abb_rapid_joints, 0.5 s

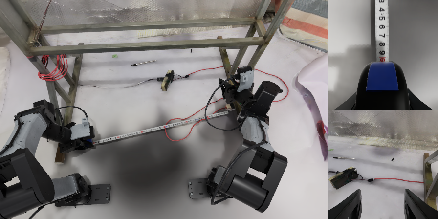R joints -31 75 35 20 -49 -14, 367 -320 199, 92 34 -22, 34 -94 -2, 50. L joints 20 78 46 -65 21 98, 185 253 65, 2 -38 -93, -97 -21 7, 32. Camera -86 -48 826, 47 -3 -88, -6 -100 0
T_ROB_R: MoveAbsJ [-30.8,74.7,35.2,19.9,-49.2,-14.2], vmax, fine, tool0;
T_ROB_R: g_MoveTo 50.0;
T_ROB_L: MoveAbsJ [19.8,77.5,45.6,-64.8,21.1,98.0], vmax, fine, tool0;
T_ROB_L: g_MoveTo 32.5;

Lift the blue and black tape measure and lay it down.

T_ROB_R: g_MoveTo 49.8;
T_ROB_L: MoveAbsJ [19.3,83.8,40.9,-56.5,23.6,108.1], vmax, fine, tool0;
T_ROB_L: g_MoveTo 21.7;
